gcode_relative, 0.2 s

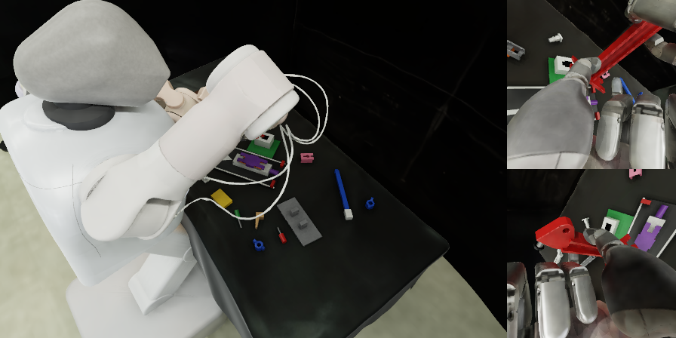R 496 20 245, 76 12 -64, 1 -98 -18, 20, tips -43 -82 197, -41 -110 196, -22 -78 97, -3 -80 91, 16 -85 80. L 432 28 199, 99 2 -16, 0 -99 -13, 32, tips -45 76 196, -43 117 196, -25 78 97, -3 80 93, 15 86 83. Camera -18 -594 950, 36 49 -79, 80 -61 -1

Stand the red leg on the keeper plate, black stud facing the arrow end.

T1 G91 G1 X0.0 Y0.0 Z0.0 A0.0 B0.0 C0.0 S4.5
T2 G91 G1 X-23.1 Y3.7 Z6.3 A-1.6 B-2.4 C-6.3 S34.2
